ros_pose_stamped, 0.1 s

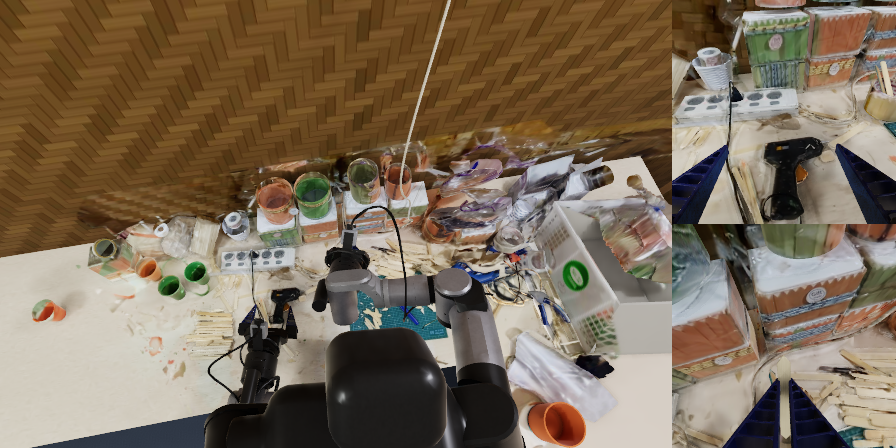R 498 -41 152, 78 -17 -61, -21 -98 0, 10. L 335 210 104, 95 -15 -28, -15 -99 2, 103. Camera 53 30 1275, 42 -3 -91, -9 -100 -1
right_pose: {position: {x: 0.4979, y: -0.0411, z: 0.1521}, orientation: {x: 0.892, y: -0.095, z: 0.440, w: 0.046}}
right_gripper: {position: 0.0099}
left_pose: {position: {x: 0.3351, y: 0.2104, z: 0.1035}, orientation: {x: 0.799, y: -0.056, z: 0.597, w: 0.052}}
left_gripper: {position: 0.1034}

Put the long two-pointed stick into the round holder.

right_pose: {position: {x: 0.4991, y: -0.0410, z: 0.1445}, orientation: {x: 0.891, y: -0.095, z: 0.442, w: 0.046}}
right_gripper: {position: 0.0000}
